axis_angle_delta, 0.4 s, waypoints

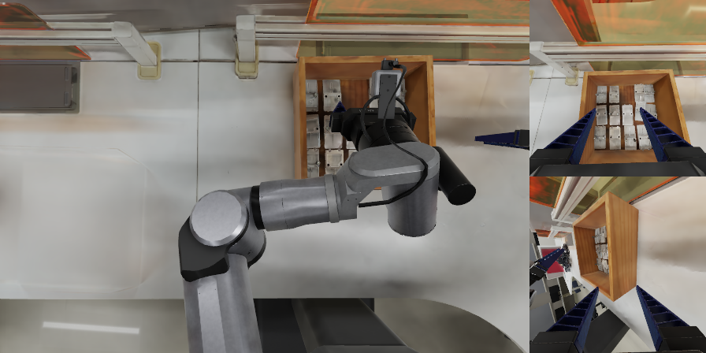R 419 -268 191, 16 71 -69, 2 -70 -72, 70. L 481 -2 228, 64 1 -77, 1 -100 0, 84. Camera 303 204 952, 5 -2 -100, 0 -100 2

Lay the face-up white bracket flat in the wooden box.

done
